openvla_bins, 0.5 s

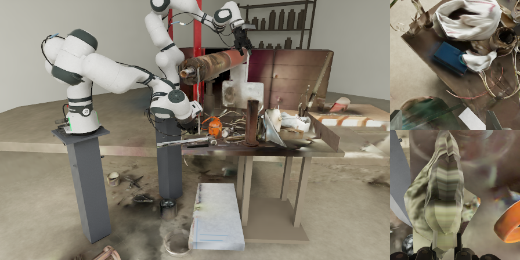R -15 10 1382, 19 43 88, 96 11 -26, 19. L 333 -478 1638, 31 95 -2, -73 22 -65, 89. Camera 505, 0 -94 -35

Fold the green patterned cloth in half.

128 128 128 128 128 128 52 128 128 128 128 128 128 255
